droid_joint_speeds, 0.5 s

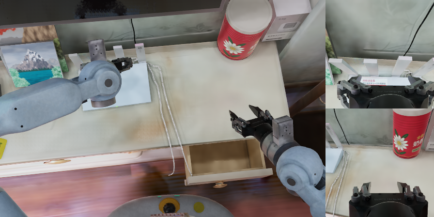R joints -87 27 36 139 84 -40 35, 390 -222 505, 66 24 -72, 24 -97 -10, 61. L joints 142 49 -95 -104 -141 6 -61, 568 159 473, 50 5 -86, 10 -100 0, 103. Camera 122 14 1558, 26 -1 -97, -5 -100 0

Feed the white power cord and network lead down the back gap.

[1.76, 0.74, -1.93, -0.18, 0.64, 0.50, 1.24, 0.45, -0.22, -1.11, 0.30, -0.87, 1.08, 0.34, 0.66, 0.00]
